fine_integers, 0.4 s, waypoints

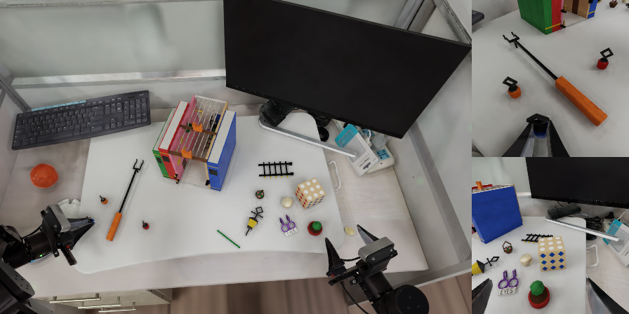R 235 -240 110, 94 34 -10, 33 -94 -11, 87. L 321 402 28, 55 -72 -41, -79 -61 1, 15. Camera 38 24 851, 49 -2 -87, -4 -100 0
23468,-23970,10952,-21153,-2525,-18789,8740,32097,40190,2815,20607,-10095,13304,1517

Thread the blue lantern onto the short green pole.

23468,-23969,10958,-21151,-2525,-18790,8740,32155,40264,1735,20581,-10071,13332,0
